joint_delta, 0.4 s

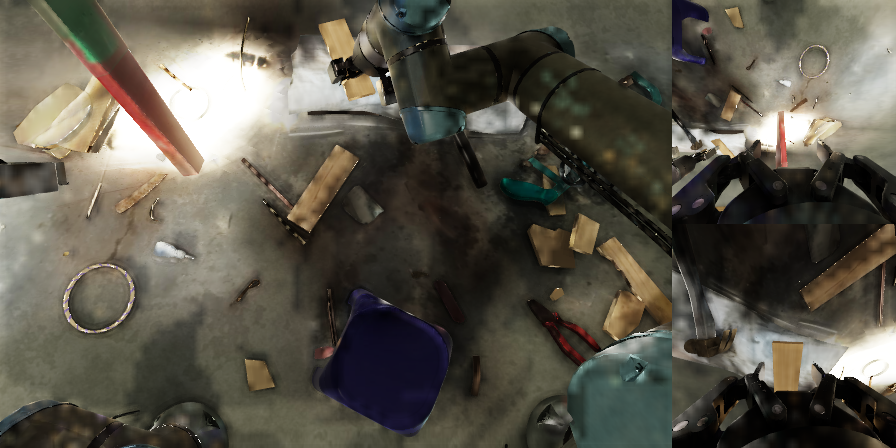R joints 109 -61 87 -141 -90 0, 677 19 158, 39 14 -91, -33 94 0, 76. L joints 72 -126 113 -102 -83 -14, 369 408 403, 45 0 -89, 1 100 1, 88. Camera 206 77 770, 27 -1 -96, -2 -100 0

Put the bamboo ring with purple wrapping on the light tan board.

R485487499524499483501
